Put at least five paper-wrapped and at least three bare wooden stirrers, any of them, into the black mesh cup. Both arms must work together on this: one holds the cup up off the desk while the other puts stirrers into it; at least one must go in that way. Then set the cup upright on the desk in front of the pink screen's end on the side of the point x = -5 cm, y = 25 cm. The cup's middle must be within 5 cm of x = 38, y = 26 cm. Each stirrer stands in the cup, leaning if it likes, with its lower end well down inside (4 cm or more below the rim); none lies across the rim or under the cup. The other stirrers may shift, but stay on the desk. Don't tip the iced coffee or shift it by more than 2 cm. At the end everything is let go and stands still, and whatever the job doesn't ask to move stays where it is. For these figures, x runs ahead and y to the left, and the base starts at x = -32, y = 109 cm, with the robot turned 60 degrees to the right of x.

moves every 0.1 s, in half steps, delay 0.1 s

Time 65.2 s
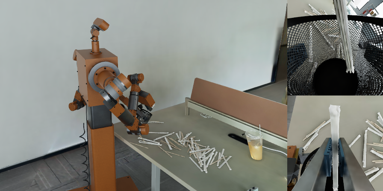C521 R511689688541583536565501424008e484686610 L502701678570541441475437427087e380701742 E500541

hold
R500500500501500498518
R500500500501500498518
R500502500500500500512
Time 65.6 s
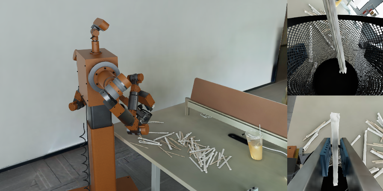C521 R511689688542583536565501424024e484686610 L502701678570541441475437427087e380701742 E500541

hold
hold
hold
hold
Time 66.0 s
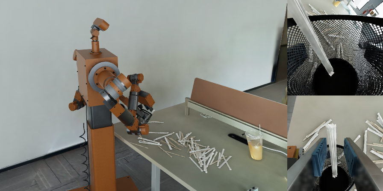C521 R511689688542583536565501424025e485686610 L502701678570541441475437427087e380701742 E500541

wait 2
R513490495
R527478492
R548484478494502508500
R564496466489504517500
R570534451480508528500
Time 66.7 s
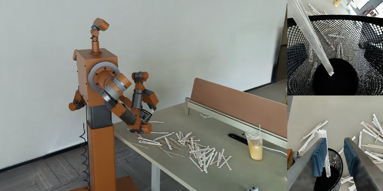C521 R518687684538586533564501423025e490684611 L502701678570541441475437427087e380701742 E500541

R567568441471510540500
R564580440467510543500e558484489
R558584442468510541500e559484487
R546580456477508530500
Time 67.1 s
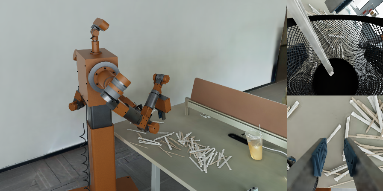C521 R532702672512599511558502419025e500680610 L502701678570541441475437427087e380701742 E500541

R529574471486506518500
R512560486494502508500
R502546496
R499524497
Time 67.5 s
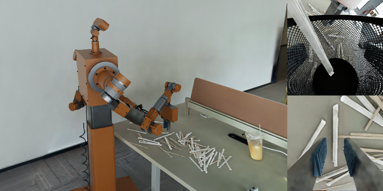C521 R538716667501600502555501417025e504681607 L502701678570541441475437427087e380701742 E500541

R499508497
hold
hold
R510512508497500501500
R522522515
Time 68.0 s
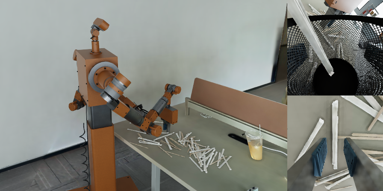C521 R538718666500600501555501417025e504681606 L502701678570541441475437427087e380701742 E500541

R519532512
R514540508
R507534505
R500526500
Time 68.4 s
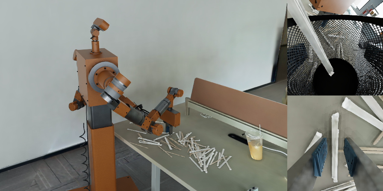C521 R542725669500600501555501417025e505681607 L502701678570541441475437427087e380701742 E500541

R498518499
R498512499
R500506500
hold
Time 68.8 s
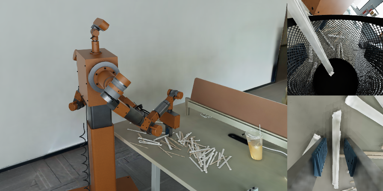C521 R541728669500600501555501417025e504681606 L502701678570541441475437427087e380701742 E500541

hold
hold
R500500500499500502475
R500502500499502502475
R500502500500500500485
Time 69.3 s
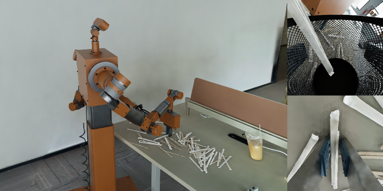C521 R542728669500600500555500417012e504681606 L502701678570541441475437427087e380701742 E500541

R500500500500500500493
R500500500500500500493
R500502500500500500493
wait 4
R500492500
R500482500
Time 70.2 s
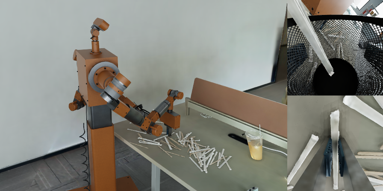C521 R541728669499600500555500417008e505681606 L502701678570541441475437427087e380701742 E500541

R500464500
R502450501
R503454503
R501460503
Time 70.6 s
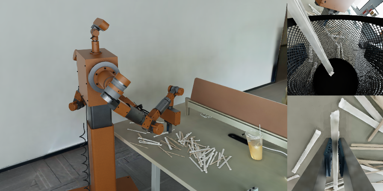C521 R542720668499600499555500417008e506679608 L502701678570541441475437427087e380701742 E500541

R500480500
hold
hold
hold
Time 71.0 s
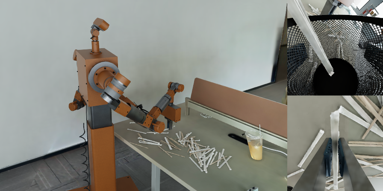C521 R542716669500600500555500417008e508677609 L502701678570541441475437427087e380701742 E500541

R496486509501498498493
R492470519504496495493
R488446534507494492493
R484428543509492489493
R481410553512490486493
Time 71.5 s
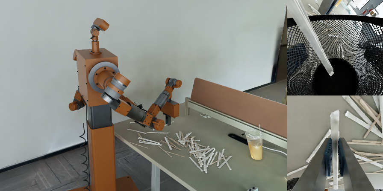C521 R540707674504600504558501419008e507675613 L502701678570541441475437427087e380701742 E500541

R476400559512488486493
R476398564513488484493
R475398566514488482493
R472410575519492475493
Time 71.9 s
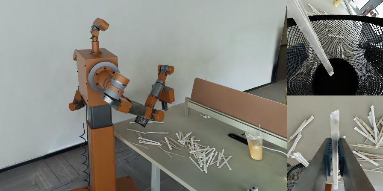C521 R534683688516598515566501425008e505666622 L502701678570541441475437427087e380701742 E500541

R470422585525498471493
R458472554523502475493
R450518521521506476493
R449542488512504486493e474564459
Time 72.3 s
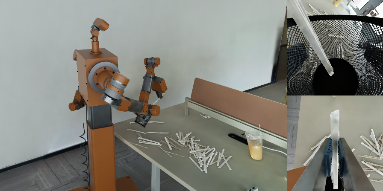C521 R527674701534589531565501424008e500665626 L502701678570541441475437427087e380701742 E500541

R454548464505500493493e492558451
R467544460503500493493
R465542464504500495493
R469534470503500497493
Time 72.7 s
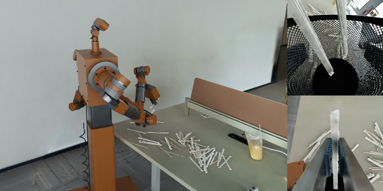C521 R517684693540584535565501424008e495678616 L502701678570541441475437427087e380701742 E500541

R474530474502500496493
R483522482
R487516488503500499493e505512483
R494508493e509506489
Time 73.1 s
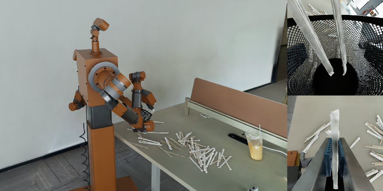C521 R513688689542583536564501423008e492683611 L502701678570541441475437427087e380701742 E500541

hold
hold
hold
R500500500500500500527
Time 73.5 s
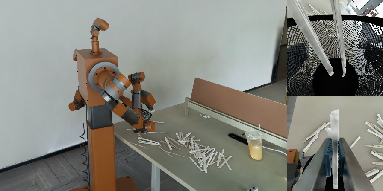C521 R512689689542583537564501423008e493684610 L502701678570541441475437427087e380701742 E500541

R500500500500500500527
R500502500500500500519
R500502500500500500507
hold
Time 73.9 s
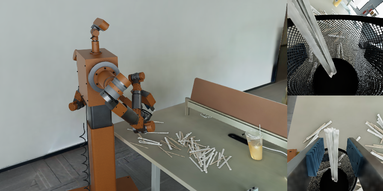C521 R512689689542583537564501423034e493684610 L502701678570541441475437427087e380701742 E500541

hold
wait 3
R513488495
R527476487
R537490463501522509500
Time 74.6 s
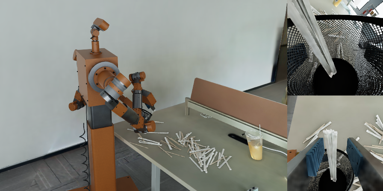C521 R514687688542583537564501424034e494683610 L502701678570541441475437427087e380701742 E500541

R544508440501544518500
R544522429504556523500
R543530420505562526500
R541534420502562527500
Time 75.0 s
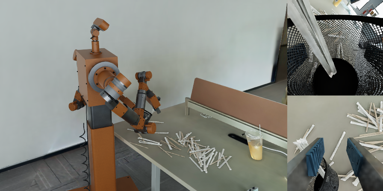C521 R524689675540588524533510406034e494684609 L502701678570541441475437427087e380701742 E500541

R541534422502564527500
R541534422505564526500
R539536421505564526500
R540538419504564528500
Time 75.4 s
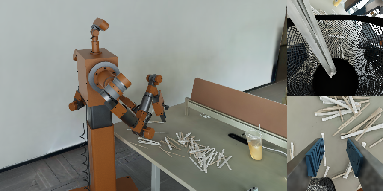C521 R535697654527596507475514404034e493686606 L502701678570541441475437427087e380701742 E500541

R539536421504564528500
R539540421502564527500
R541544422502564527500
R533550436504554521500
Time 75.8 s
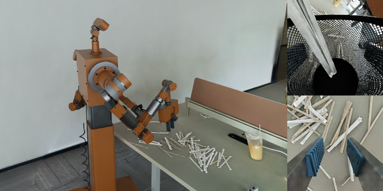C521 R542704639510599500435507424034e494687603 L502701678570541441475437427087e380701742 E500541

R525554450502542516500
R511552472501520509500
R500548494
R496526498
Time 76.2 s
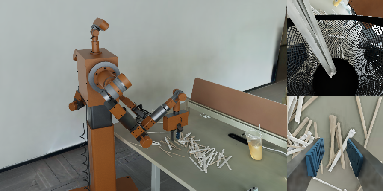C521 R547715630501600500418501443034e494689600 L502701678570541441475437427087e380701742 E500541

R498506499
hold
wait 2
R510512491499508502508
R520522482499518502508
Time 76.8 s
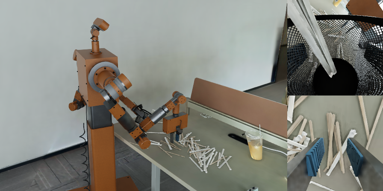C521 R547718629500600500417500444036e492690599 L502701678570541441475437427087e380701742 E500541

R520532482500516500500
R517540485500512500500
R506536492500506500500
R499528497
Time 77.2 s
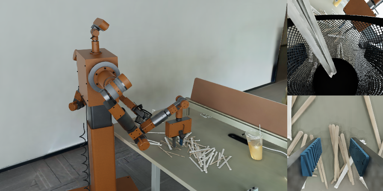C521 R551724627500600500412500453042e492691598 L502701678570541441475437427087e380701742 E500541

R498516499
R498506499
hold
hold
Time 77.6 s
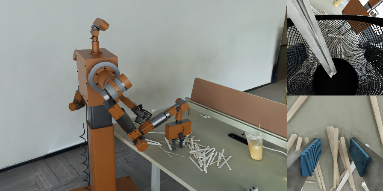C521 R551727626500600500412500453042e490691597 L502701678570541441475437427087e380701742 E500541

hold
R500504500
R500506500
R500508500
R501510498
R500508500
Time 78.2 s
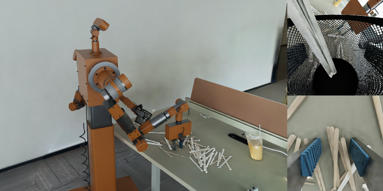C521 R551728626500600500412500453042e490692596 L502701678570541441475437427087e380701742 E500541

R500500500
R500500500
R500500500
R498498499
hold
R500500500
R500496500
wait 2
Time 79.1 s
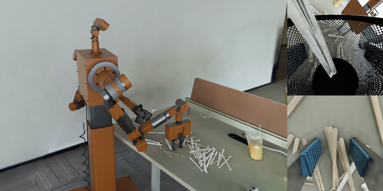C521 R550728626500600500412500453042e490692596 L502701678570541441475437427087e380701742 E500541

hold
hold
R500500500500500500489
R502500501500500500489
R500500500500500500495
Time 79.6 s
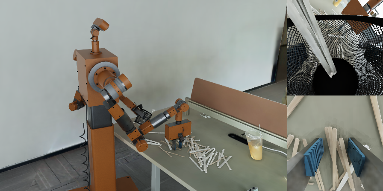C521 R550728626500600500412500453035e490692596 L502701678570541441475437427087e380701742 E500541

hold
hold
hold
R500502500500500500468
R500500500500500500468
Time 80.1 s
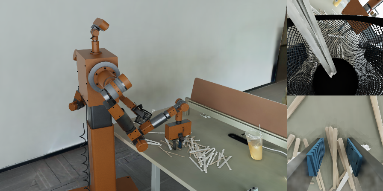C521 R550727626500600500412500453027e490692596 L502701678570541441475437427087e380701742 E500541

R500500500500500500478
R502502501500500500491
hold
hold
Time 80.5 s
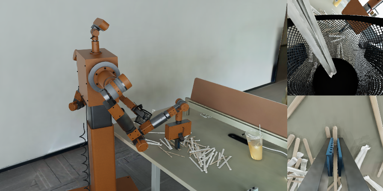C521 R550727626500600500412500453004e490692596 L502701678570541441475437427087e380701742 E500541

hold
hold
hold
hold
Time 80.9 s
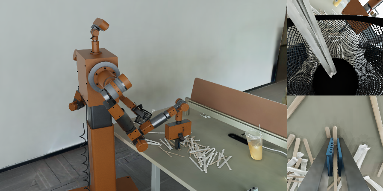C521 R550727626500600500412500453004e490692597 L502701678570541441475437427087e380701742 E500541

hold
R501492498
R502482496
R505464493
R506450492
R507454494
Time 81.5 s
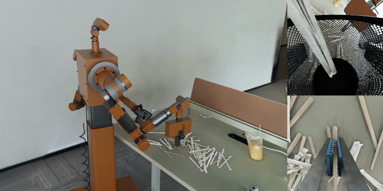C521 R551722625499600500412499453004e493690597 L502701678570541441475437427087e380701742 E500541

R507460494
R504480495
R503496499
hold
